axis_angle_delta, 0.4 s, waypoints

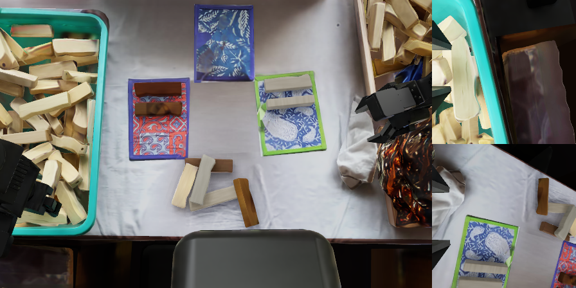R 374 -276 194, -15 41 -90, 94 34 -1, 55. L 208 401 113, -17 1 -98, 25 97 -3, 43. Camera 146 33 1171, 19 0 -98, 0 -100 0

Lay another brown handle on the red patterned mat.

right position: 0.0 0.0 0.0; rotation: 0.39 -0.11 0.91 0.1; gripper: 5.5
left position: 1.4 -3.3 5.7; rotation: -0.44 -0.32 0.84 3.1; gripper: 5.0
